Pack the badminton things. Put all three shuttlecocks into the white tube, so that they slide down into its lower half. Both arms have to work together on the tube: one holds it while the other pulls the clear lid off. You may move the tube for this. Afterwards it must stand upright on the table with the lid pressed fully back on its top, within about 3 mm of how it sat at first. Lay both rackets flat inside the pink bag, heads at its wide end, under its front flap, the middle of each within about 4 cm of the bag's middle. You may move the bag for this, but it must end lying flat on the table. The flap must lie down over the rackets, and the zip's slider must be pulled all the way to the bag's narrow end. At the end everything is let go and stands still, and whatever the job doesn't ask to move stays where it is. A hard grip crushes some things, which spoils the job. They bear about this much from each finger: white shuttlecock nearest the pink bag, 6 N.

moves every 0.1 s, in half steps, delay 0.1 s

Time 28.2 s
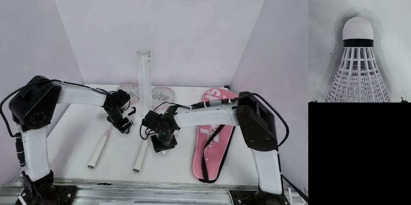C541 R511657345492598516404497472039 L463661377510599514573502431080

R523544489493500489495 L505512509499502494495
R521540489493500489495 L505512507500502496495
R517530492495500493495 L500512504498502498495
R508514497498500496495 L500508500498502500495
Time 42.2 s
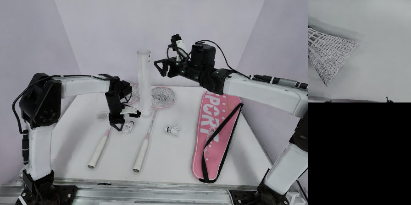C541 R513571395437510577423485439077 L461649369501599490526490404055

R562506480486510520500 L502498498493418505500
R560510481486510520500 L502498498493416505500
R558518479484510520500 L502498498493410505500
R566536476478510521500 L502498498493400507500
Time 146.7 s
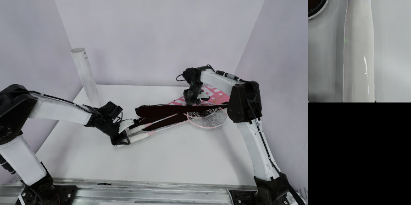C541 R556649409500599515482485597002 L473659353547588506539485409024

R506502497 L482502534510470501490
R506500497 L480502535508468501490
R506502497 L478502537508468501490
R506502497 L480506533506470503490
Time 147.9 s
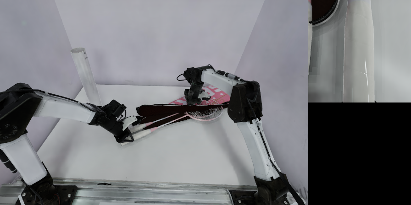C541 R558649410500599516483484597002 L479658358548588508547482414024

R493500493 L514516551501484510490
R493502493 L507518543501484510490
R493502491 L503516540503484510490
R493502491 L501516538505484507490
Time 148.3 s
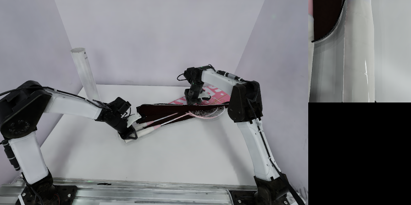C541 R558649411500599517484484597002 L482658361547588507547482414024

R493502491 L503514540505484507490
R493502491 L503514542505484507490
R493502491 L505514544505484505490
R493502491 L503514544505484505490
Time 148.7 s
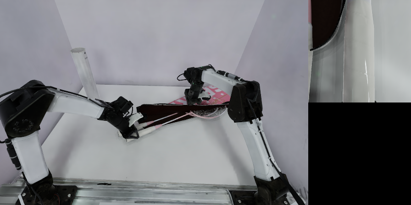C541 R558649411501599517484484597002 L484658362547588507546482413024

R495502493 L499514542505484505490
R495502493 L497514539505482505490
R495502493 L492514537505482505490
R497502494 L490514535505482505490
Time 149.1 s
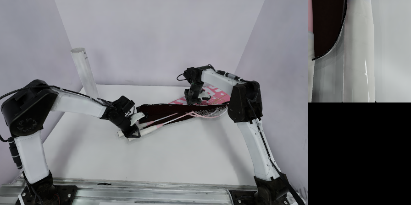C541 R558649410501599516483484597002 L486658363547588507546482413024

R500502496 L490514533505484505490
L490514533505484505490
L490512531505484505490
R502502502 L489510525505486505490
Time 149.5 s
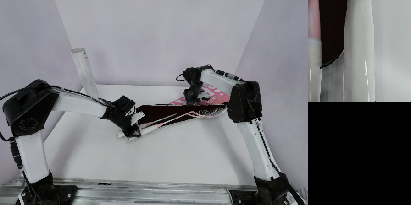C541 R557649409501599515482485597002 L486658364546588508548483414024

R502502504 L487508522503488506490
R507500507 L486506514500492504490
R510500519506504501499 L490506501
R511498521506504501499 L491506495
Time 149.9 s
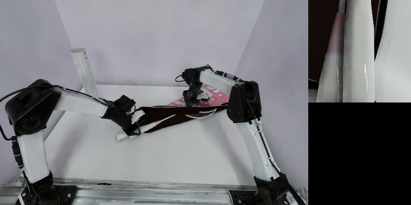C541 R555650407500599512480488597002 L486659368545589513553486417024

R511498521506504501499 L493506493
R508498519506504501499 L495506493
R506498517506504499499 L495506493
R508498515506504499499 L495506491
R508498515 L497506490
R508498513 L497506490
R505498511 L497506490
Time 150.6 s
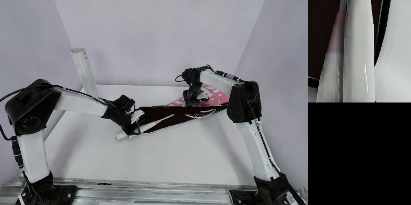C541 R556650408500599513480487597002 L485659369544589514554486417024

R505498509 L499506488
R501500506 L499506488
L499506490
L497506490
L497506490
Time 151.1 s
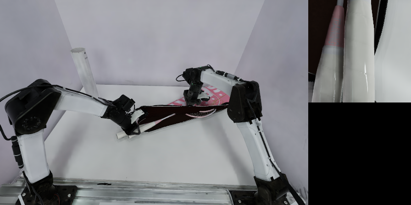C541 R556650408500599514481486597002 L485659369544589514554486417024

L497506490
L497506490
L497506490
L497506492
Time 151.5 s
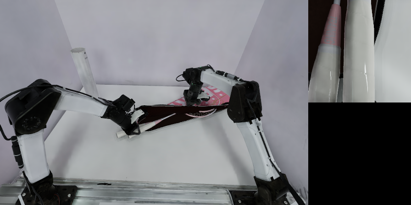C541 R556650409500599515482486597002 L485659369544589514554486417024

L497506492
L497506492
L502506496497502504490
L508508501497504504490
L515506510497506504490
L522506519497506504490
L530500529498506504490
L532496532500504502490
L523496523
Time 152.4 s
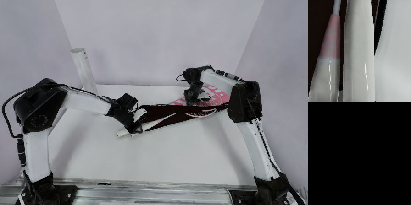C541 R557649409501599515483486597002 L489659372544589512552486416024

L516496512
L502500498497504504514
L493506489493504509513
L488484485495506505512
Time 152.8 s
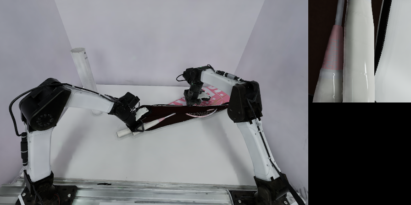C541 R557649409501599515483485597002 L489660372542590510552485416035

L491456491502506498500
L514404518518508482500
L536356544532508468500
L539364544532508468500
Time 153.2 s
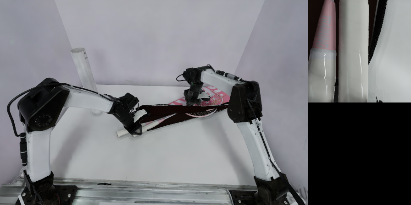C541 R557649409501599515483485597002 L486657371541591510552486416035

L511384525536510461500
L482410504539512457500
L473432495535510459500
L467434490539512457500
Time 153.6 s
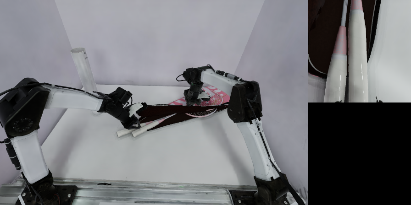C541 R557649409501599515483485597002 L480649370550584519550489414035

L477430495545514452500
L476438489543516455500
L470436487545516452500
L473426489548520450500
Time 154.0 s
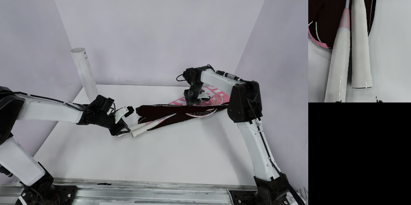C541 R557649409501599515483485597002 L471648366561574527548492412035

L474430487547520454500
L468422486551520456500
L466416488557520455500
L469420490554518461500
